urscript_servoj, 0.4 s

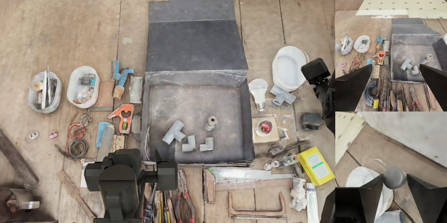R joints -13 141 118 -23 7 45, 620 -350 74, 65 -27 -71, -71 -57 -43, 39. L joints 1 71 73 -44 -1 0, 357 197 278, 75 3 -66, 2 -100 -1, 86. Camera 272 95 895, 29 5 -96, 1 -100 -5
servoj([-0.2247, 2.4624, 2.0635, -0.4028, 0.1177, 0.7786]) # right
rq_move(139) # right
servoj([0.0124, 1.2420, 1.2767, -0.7612, -0.0126, 0.0027]) # left
rq_move(1) # left

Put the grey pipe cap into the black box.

servoj([-0.1036, 2.2131, 1.9196, -0.4784, 0.0851, 0.7320]) # right
rq_move(255) # right
